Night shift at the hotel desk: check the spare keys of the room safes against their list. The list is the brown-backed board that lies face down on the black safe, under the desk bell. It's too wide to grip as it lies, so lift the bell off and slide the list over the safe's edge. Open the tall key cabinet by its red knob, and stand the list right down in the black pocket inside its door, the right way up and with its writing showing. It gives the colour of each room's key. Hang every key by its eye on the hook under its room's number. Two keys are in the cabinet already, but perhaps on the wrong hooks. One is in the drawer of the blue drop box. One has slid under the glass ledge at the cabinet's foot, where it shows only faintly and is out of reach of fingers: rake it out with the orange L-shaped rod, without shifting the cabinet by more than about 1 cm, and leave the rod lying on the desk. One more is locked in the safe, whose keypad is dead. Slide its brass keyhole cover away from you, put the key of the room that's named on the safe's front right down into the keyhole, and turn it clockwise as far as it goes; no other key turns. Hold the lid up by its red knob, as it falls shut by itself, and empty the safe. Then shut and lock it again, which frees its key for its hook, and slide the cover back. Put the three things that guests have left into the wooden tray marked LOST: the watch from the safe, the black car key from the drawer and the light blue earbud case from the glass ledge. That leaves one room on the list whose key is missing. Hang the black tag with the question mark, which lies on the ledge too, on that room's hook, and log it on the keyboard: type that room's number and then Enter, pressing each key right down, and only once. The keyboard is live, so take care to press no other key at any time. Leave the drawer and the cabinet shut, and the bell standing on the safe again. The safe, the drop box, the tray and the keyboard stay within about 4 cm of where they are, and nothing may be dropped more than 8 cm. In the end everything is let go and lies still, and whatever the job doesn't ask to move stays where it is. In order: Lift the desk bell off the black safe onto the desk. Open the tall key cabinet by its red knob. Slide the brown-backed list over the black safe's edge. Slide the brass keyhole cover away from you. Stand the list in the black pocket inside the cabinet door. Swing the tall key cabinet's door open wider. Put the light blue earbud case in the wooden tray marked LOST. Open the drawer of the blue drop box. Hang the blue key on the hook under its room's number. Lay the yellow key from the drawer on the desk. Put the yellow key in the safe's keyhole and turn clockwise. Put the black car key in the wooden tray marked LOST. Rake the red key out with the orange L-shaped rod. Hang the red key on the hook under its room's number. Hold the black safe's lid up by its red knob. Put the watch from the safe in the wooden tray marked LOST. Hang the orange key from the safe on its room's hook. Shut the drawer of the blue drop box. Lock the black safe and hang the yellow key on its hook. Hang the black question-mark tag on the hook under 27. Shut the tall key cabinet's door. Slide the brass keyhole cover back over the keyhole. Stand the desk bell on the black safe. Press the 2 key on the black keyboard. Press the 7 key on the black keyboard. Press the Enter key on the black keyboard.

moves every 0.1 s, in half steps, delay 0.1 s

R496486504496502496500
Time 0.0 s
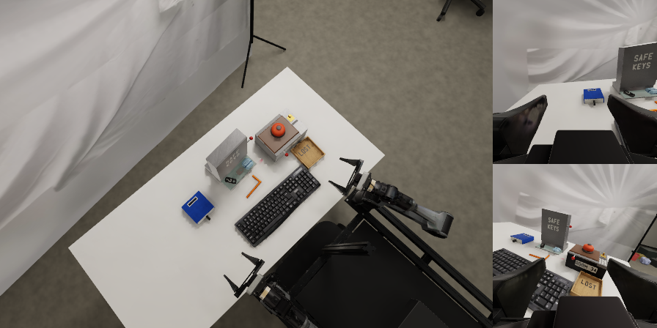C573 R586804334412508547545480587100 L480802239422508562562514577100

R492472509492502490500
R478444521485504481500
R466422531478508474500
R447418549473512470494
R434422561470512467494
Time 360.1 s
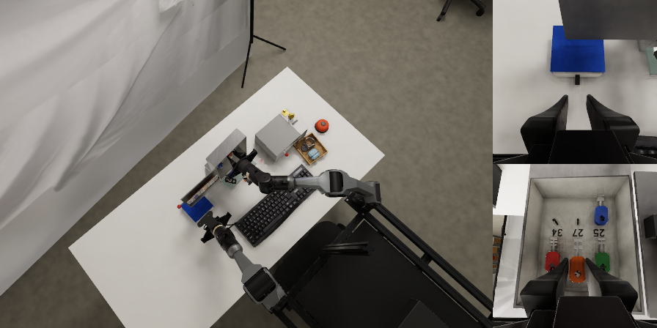C573 R476807350438547563429501430025 L453845282465588534570500572029

R502502507
R502502507
R499502507
R496502507
R493502507
R493502507
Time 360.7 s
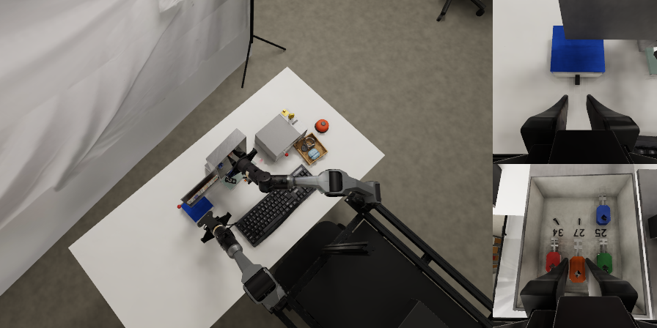C573 R476807351439547563429501430025 L453845282465588534570500572029

R493502507
R493502507
R493502507
R492502509
R491504510
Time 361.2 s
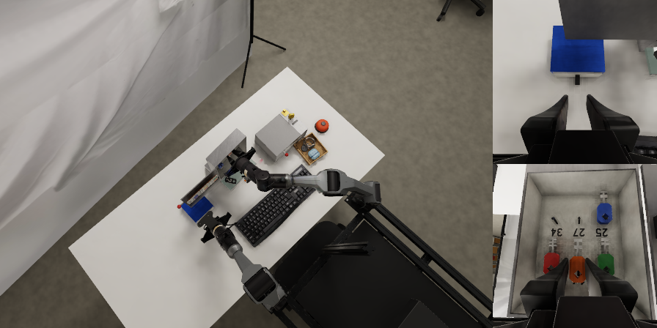C573 R474807353438547563429501430025 L453845282465588534570500572029

R491504510
R496504507
R499502504
hold
hold
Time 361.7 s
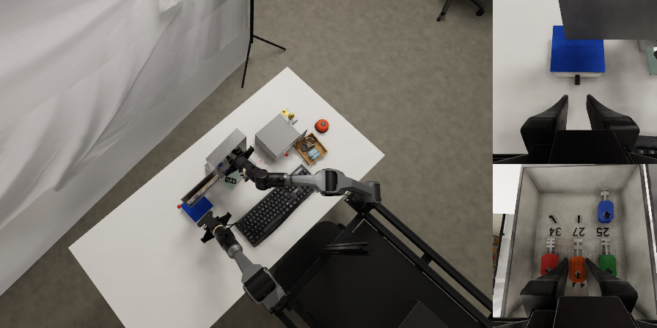C573 R472808354438547563429501430025 L453845282465588534570500572029

hold
hold
R497502506 L503500503499506501500
R493502507 L509500505494512503500
R493502507 L519502509489524506500
R497502506 L526502513486532509500
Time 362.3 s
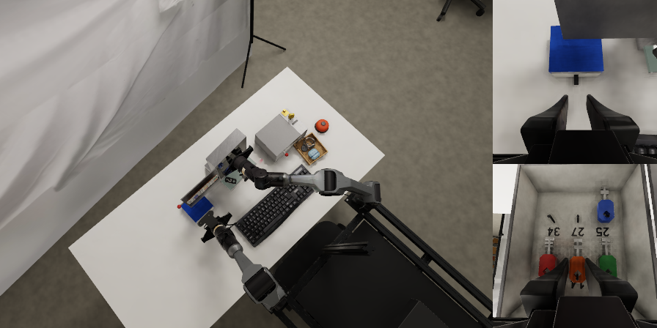C573 R471808354438547563429501429025 L454845282466588534572501569029

R500502503 L530500514484540512500
R500502503 L532500515482544514500
R503502503500502500514 L532502515482546514500
R503502503500502500512 L532502513481546515500
R501502501500502500506 L530500514481546515500
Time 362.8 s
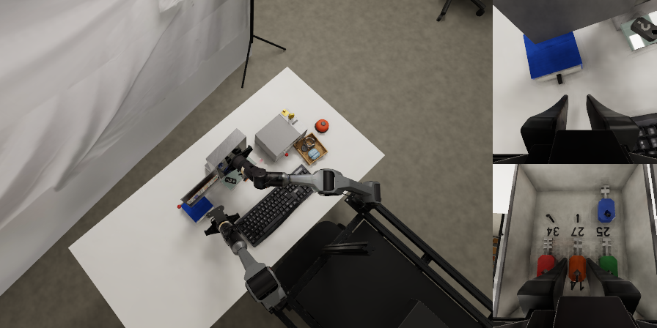C573 R471808355438547563429501430032 L461845286469589533588513547029

L529500513481546515500
L528500514481546515504
L525498517481546515500
R513498485 L522496520484544515500
R527496473 L521494522484544515500
